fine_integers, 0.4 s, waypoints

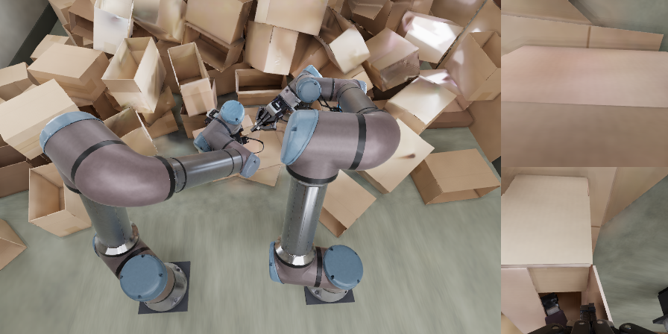R 551 -62 275, -26 72 -64, -94 -34 1, 0. L 570 56 215, 39 14 -91, -34 94 0, 0. Camera -133 -23 1119, 52 -1 -86, -5 -100 -1
55135,-6169,27546,-20271,14277,9522,0,57022,5573,21504,-4686,26738,1032,44

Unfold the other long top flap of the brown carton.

55142,-6180,27547,-20270,14273,9527,31,58210,5970,22888,-4691,26685,1016,5
